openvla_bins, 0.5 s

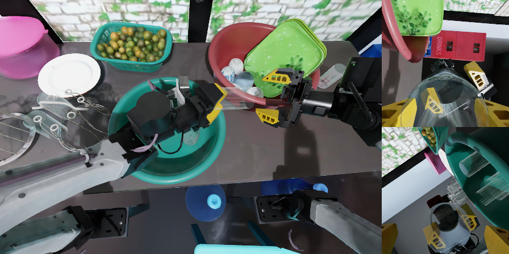R 188 -81 401, -88 -23 41, 1 86 51, 78. L 72 -67 393, 86 -43 28, 5 -47 -88, 51. Camera 570, 4 -40 -92

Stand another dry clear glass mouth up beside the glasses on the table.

129 127 128 128 128 128 213 128 128 129 128 129 129 108
